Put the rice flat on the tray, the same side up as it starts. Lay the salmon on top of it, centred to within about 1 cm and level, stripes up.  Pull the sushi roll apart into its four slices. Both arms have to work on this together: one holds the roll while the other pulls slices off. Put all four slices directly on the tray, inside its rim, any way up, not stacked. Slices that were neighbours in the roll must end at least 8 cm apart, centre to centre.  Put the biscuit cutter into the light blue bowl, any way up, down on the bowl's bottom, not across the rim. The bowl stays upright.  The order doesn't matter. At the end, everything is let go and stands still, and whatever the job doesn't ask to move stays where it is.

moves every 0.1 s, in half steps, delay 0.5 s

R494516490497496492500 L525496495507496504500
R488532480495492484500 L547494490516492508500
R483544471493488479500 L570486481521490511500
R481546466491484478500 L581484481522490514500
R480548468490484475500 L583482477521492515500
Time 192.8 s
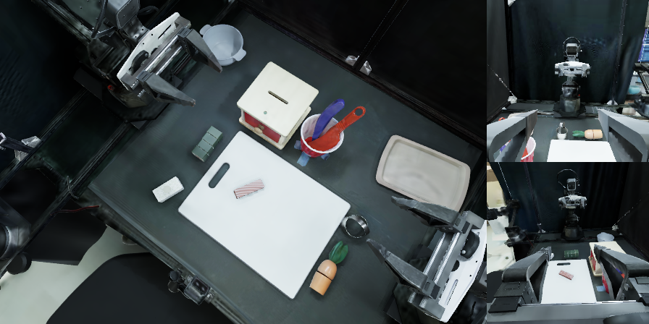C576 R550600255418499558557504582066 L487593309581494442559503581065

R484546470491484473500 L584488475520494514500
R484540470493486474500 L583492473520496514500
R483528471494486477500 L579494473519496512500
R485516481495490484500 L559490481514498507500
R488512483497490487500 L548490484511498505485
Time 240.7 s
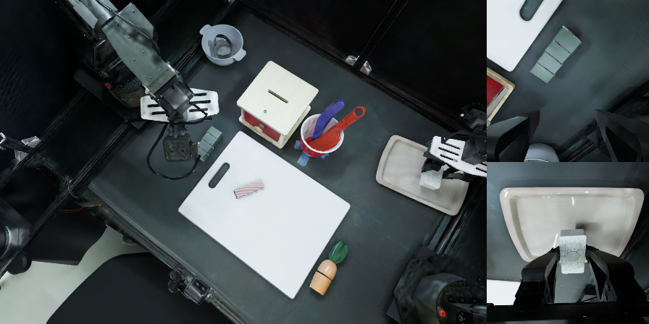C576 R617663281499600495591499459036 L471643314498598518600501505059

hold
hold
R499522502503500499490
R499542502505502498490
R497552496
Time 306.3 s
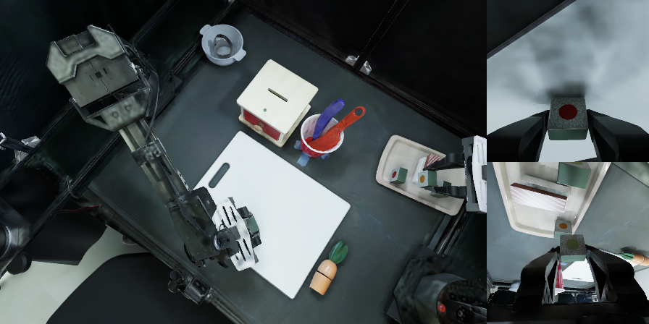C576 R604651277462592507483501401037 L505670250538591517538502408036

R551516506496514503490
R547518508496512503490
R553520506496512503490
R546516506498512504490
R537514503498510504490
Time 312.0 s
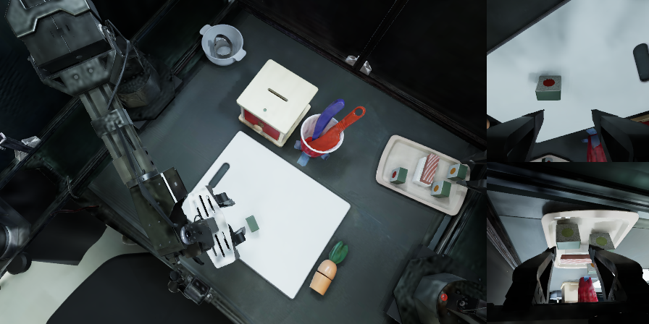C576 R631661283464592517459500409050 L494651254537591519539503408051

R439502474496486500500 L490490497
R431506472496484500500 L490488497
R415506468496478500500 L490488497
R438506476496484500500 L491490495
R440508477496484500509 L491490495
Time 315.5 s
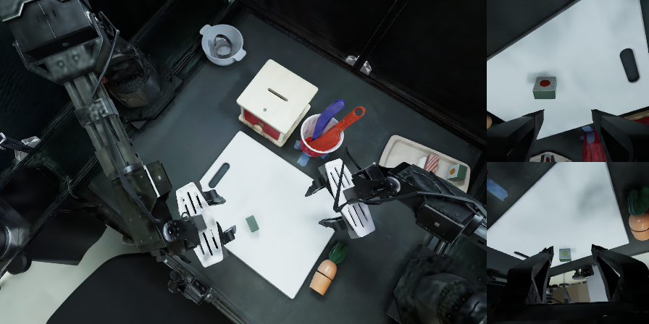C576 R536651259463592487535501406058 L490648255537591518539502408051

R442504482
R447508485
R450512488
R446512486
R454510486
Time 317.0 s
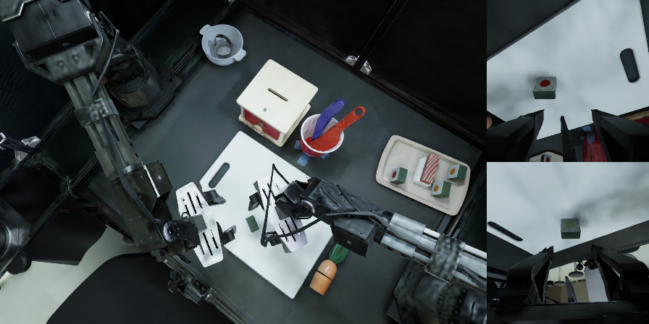C576 R505654252463592485539501408058 L490648255537591518539502408051

R497504496
R498502495
R498502495
R498502495
R498502495
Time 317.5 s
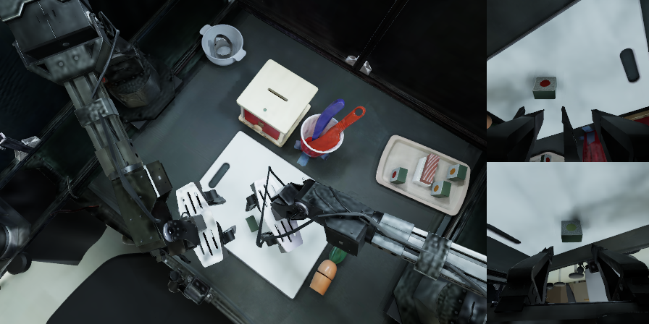C576 R504657251463592486539501408058 L490648255537591518539502408051

R497502496
R498502495
R499502497
R499502497
hold
R499502497
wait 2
R494516495499498502500
R488532492
R490550493
R496562496
R503558495
R507548495
R510530494
R510518494
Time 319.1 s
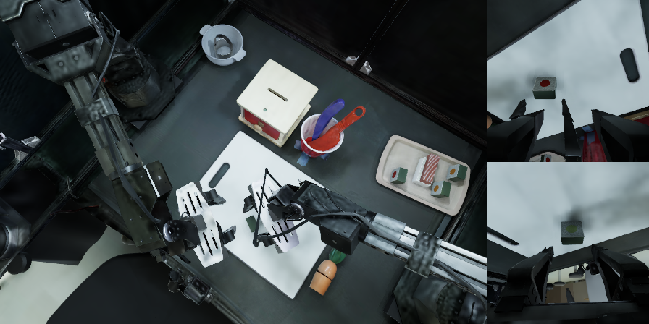C576 R502660251462591485540502408058 L490648255537591518539502408051

R510510494497500496460
R510508494497500496460
R510506494499498497460
R509506496499498497465
R509506496499500497465
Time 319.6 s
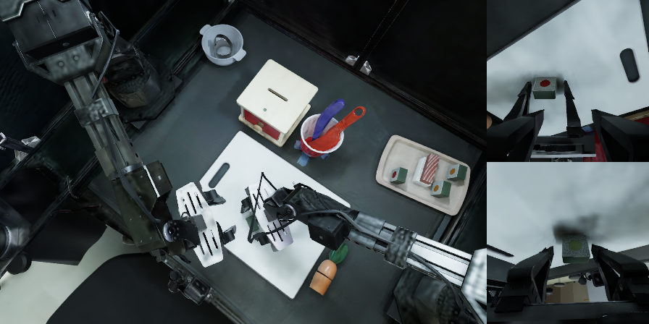C576 R500669251462591485540502408058 L490648255537591518539502408051

R507506495499500497465
R509480496
R510456494
R532430503506486496490
R549412514514476498490
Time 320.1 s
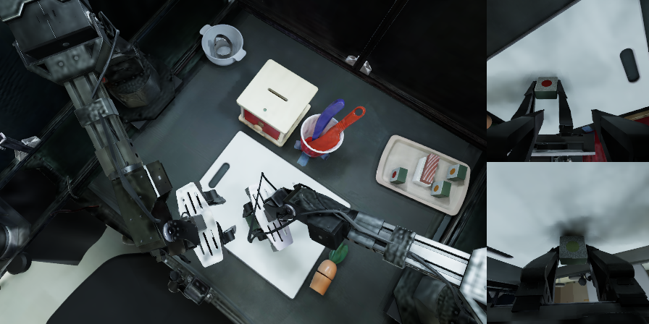C576 R500669251462591485540502408037 L490648255537591518539502408051

R570426526517470497490
R585454532517468493490
R572478525513476493490
R572484521511476492490
R580484518511472492490
R571486518511476492490
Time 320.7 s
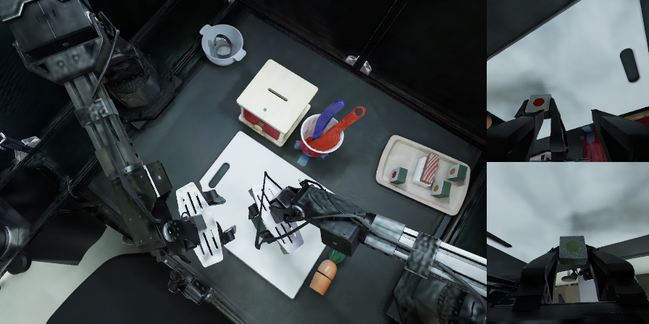C576 R505661250466593484547502412037 L490648255537591518539502408051

R576484523509478491490
R581484521509474491490
R576486518507476490490
R580486523507476490490
R586486521505474489490
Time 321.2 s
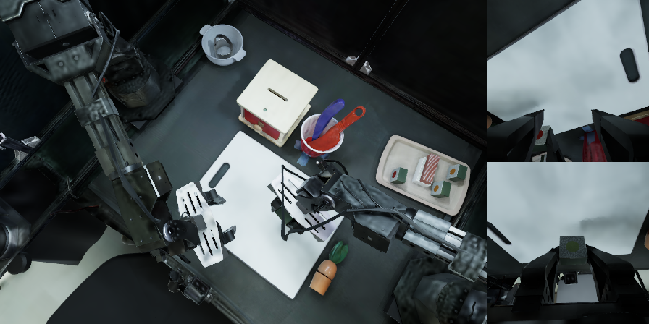C576 R521655255474596487567508426037 L490648255537591518539502408051

R584486520505474489490
R586486521504476488490
R587486519501474489490
R591486519499474488490
R594486523499476488490
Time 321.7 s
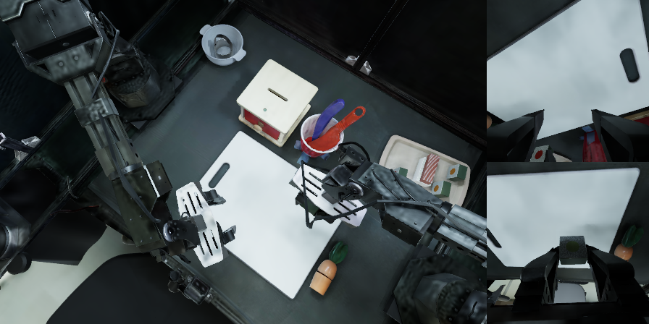C576 R536652259483598489581508442037 L490648255537591518539502408051

R593486520496478489490
R593486520496478489490
R566492511497486492490
R564490510495486493490
R572490512493482492490
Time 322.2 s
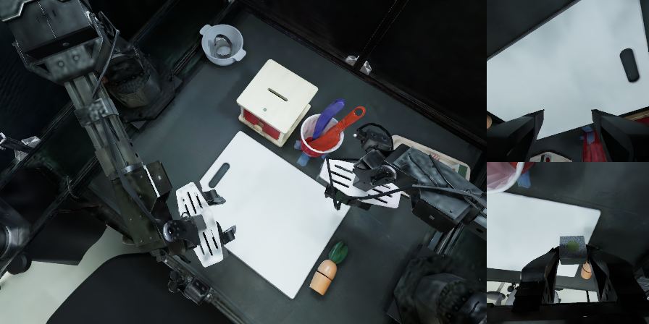C576 R553648264492599488592503461037 L490648255537591518539502408051

R588484520493482492490
R563486518496490496490
R561490522495488497490
R564492528492482498490
R580496536488480496490
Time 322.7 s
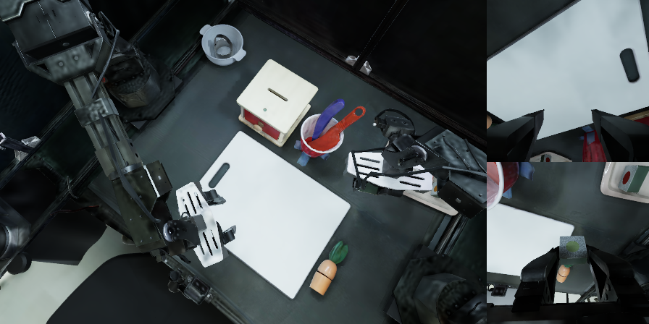C576 R569646268500599485597496476037 L490648255537591518539502408051

R579512544486478497490
R571524549485478499490
R560528550487478500490
R559530552484476501490
R559532552483474503490
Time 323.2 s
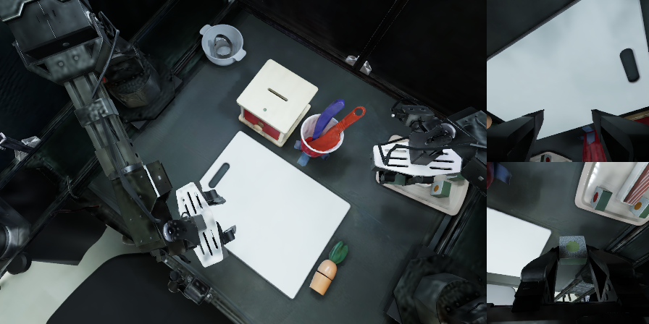C576 R583643273506598480599492491037 L490648255537591518539502408051

R553526545486478502490
R549526540487482503490
R541524534488484505490
R537522530489486504490
R532516525492488503490
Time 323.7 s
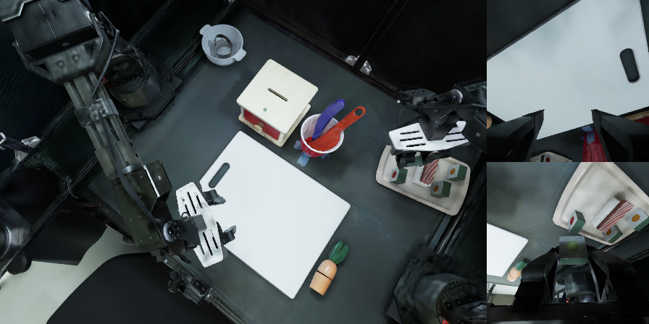C576 R597648284510595470599493512037 L490648255537591518539502408051

R526510515495492502490
R519512512496494503490
R516514508
R514514507
R513514505499498502490
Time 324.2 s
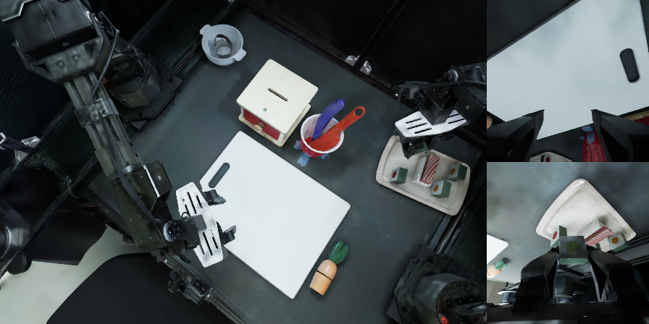C576 R606654293513592463596498527037 L490648255537591518539502408051

R513514505
R512514506499498502490
R512512504
R510506503
R508500502
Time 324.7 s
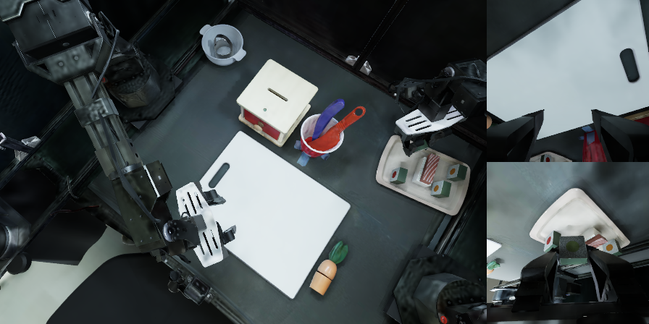C576 R608657295513591461595500531037 L490648255537591518539502408051

R509498500
R509498500
R508498502
R508498502
R509498500
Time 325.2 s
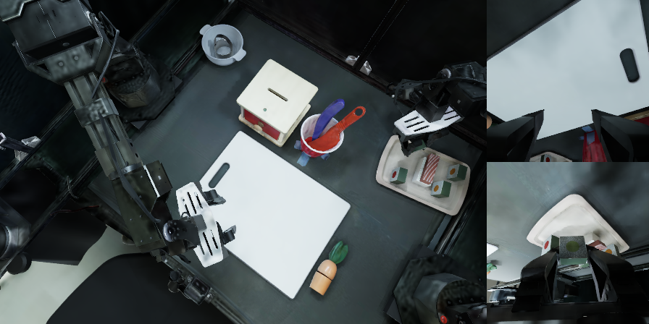C576 R609659295513591461595501532037 L490648255537591518539502408051

R508498502
R508498502
R507498499
R506498501
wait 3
R501524498
R502550496
R502566492501500498490
R504566488
R500542487
R500522487
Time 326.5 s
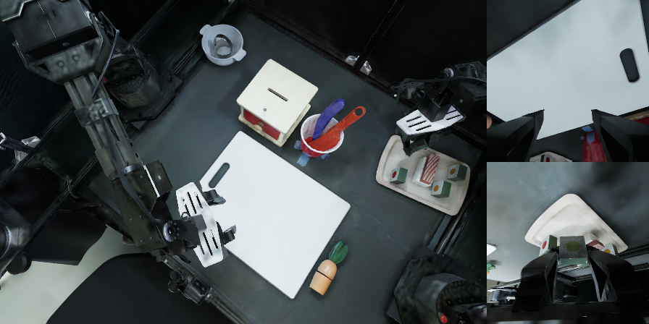C576 R610659296513591461595501532037 L490648255537591518539502408051

R499510488498500499515
R499510488497500501515
R500508487496500500513
R500506487
R499508488
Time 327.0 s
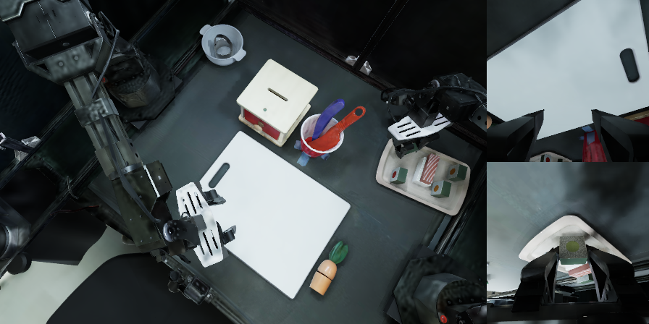C576 R610669297513592463594500533037 L490648255537591518539502408051

R499506488
R499506488
R499482488
R499458488
R511424483500500500500
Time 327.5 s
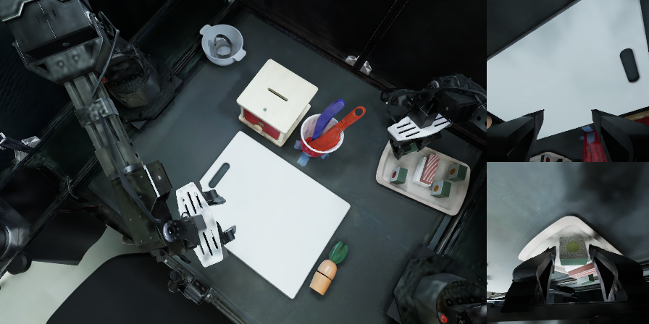C576 R610670297513592463594500533050 L490648255537591518539502408051

R522396484504498500500
R541412472504496500500
R555440458504496502500
R560464452
R563478447
R565486443500498500500
R562490444
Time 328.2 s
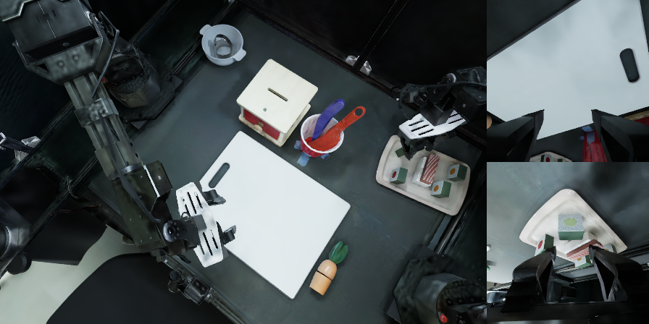C576 R612658294514592462594500534050 L490648255537591518539502408051

R565492443
R566494441
R565496443
R558496447498504499500
R549498451
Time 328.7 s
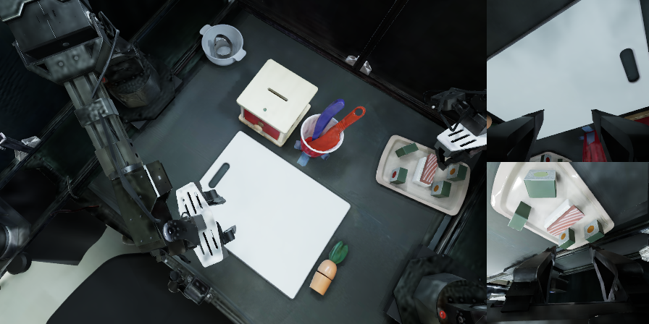C576 R626652285514592464593500536050 L490648255537591518539502408051

R540498460
R533498465498502499500
R524500470
R518502473496502500500
R514502478
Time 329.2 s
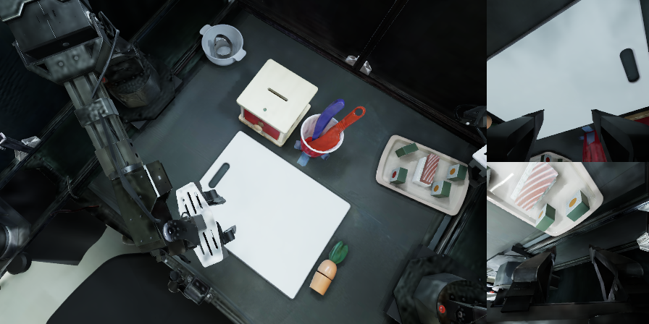C576 R640650274514592464593500535050 L490648255537591518539502408051

R511502479497502501500
R511502479
R511502479
R512502481497502501500
R506502483
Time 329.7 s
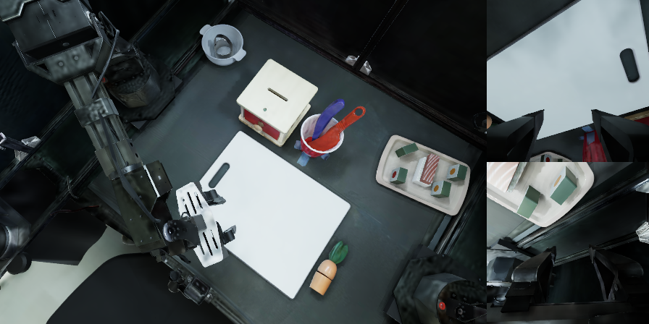C576 R647649269514592464594499534050 L490648255537591518539502408051

R502504487
R498504490
R496504491
R496504491
R496504491
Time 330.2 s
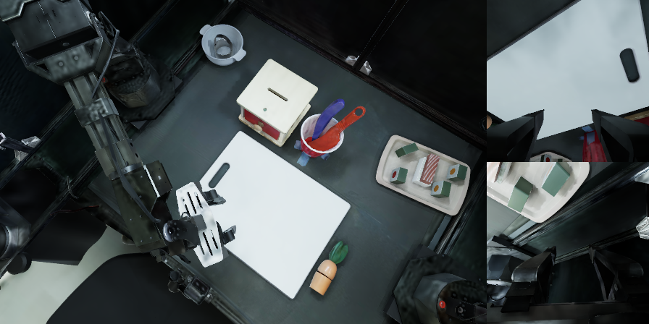C576 R650649267513592463594499533050 L490648255537591518539502408051

R496504489
R496504489
R496504491
R497504492
R497504492
R497504492
R497504492
R496504489
R497502492
R498500495
hold
R497500496
R500500496
R498502499
hold
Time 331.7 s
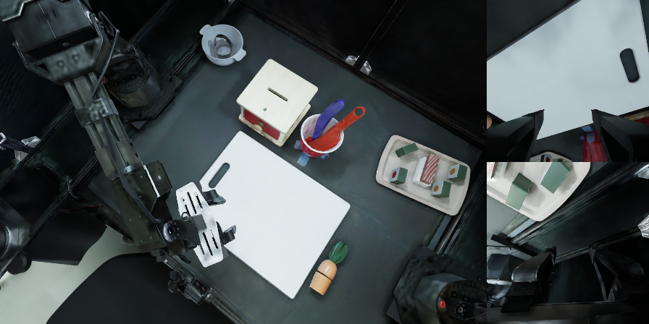C576 R650649266513592462595500533050 L490648255537591518539502408051

hold
hold
hold
hold
hold
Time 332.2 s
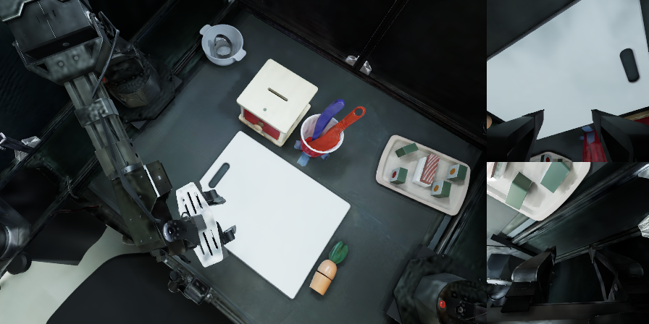C576 R650649266513592462594500533050 L490648255537591518539502408051

hold
hold
hold
hold
hold
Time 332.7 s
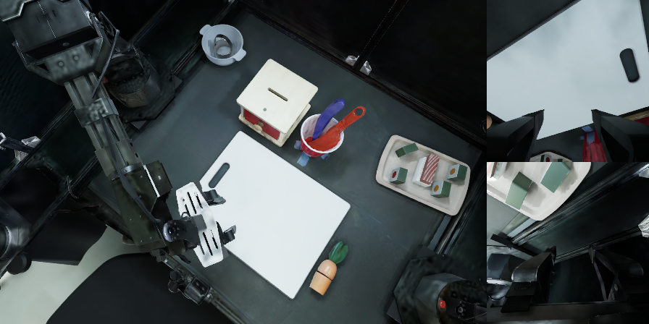C576 R650649266513592462594500533050 L490648255537591518539502408051

done
